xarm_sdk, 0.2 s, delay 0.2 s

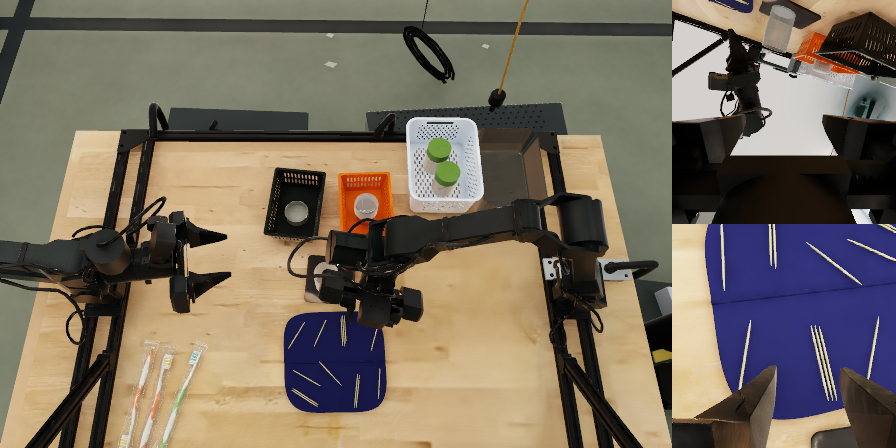R -61 -42 64, -44 24 -86, 17 97 18, 33. L 29 206 160, 18 -97 -17, 93 23 -28, 80. Camera -273 -2 1023, 39 1 -92, 1 -100 -1
right.set_servo_cartesian([-60.6, -41.5, 63.7, 168.2, -28.1, 175.6])
right.set_gripper_position(354)
left.set_servo_cartesian([29.1, 206.5, 159.7, -121.4, 70.7, 160.7])
left.set_gripper_position(850)

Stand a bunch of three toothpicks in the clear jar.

right.set_servo_cartesian([-56.9, -9.1, 33.3, 177.9, -14.3, 182.5])
right.set_gripper_position(275)
